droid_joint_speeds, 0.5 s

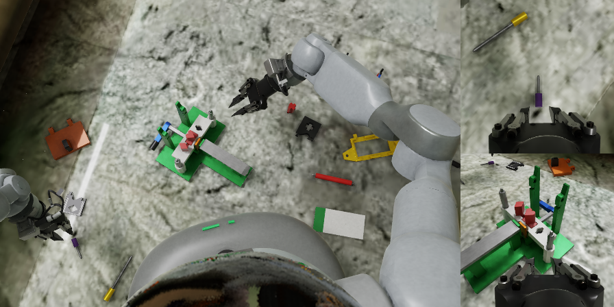R joints -11 61 -42 47 16 9 -61, 508 -93 147, -6 66 -75, 100 9 0, 26. L joints -2 -33 96 -67 48 -42 17, 262 443 57, -28 -7 -96, -23 97 -1, 31. Camera 115 -5 1261, 24 -5 -97, -20 -98 0

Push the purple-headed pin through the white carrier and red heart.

[0.00, 0.00, 0.00, 0.00, 0.00, 0.00, 0.00, 0.74, 0.06, -0.09, 0.06, 0.09, -0.01, 0.07, -0.07, 0.69]
